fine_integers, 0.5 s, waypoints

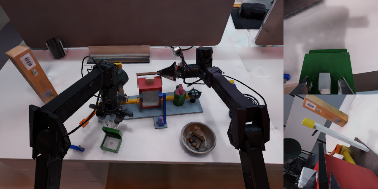R 550 -24 175, -1 100 -8, 47 -7 -88, 12. L 351 159 84, -23 5 -97, -21 -98 0, 28. Camera 0 1 707, 63 7 -77, 6 -100 -4
54972,-2383,17495,-16150,-4094,-3649,1201,35084,15885,8369,-30806,3287,3625,2803

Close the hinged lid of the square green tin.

55056,-2285,17305,-16156,-3953,-3595,0,35115,15874,8185,-30798,3293,3567,464
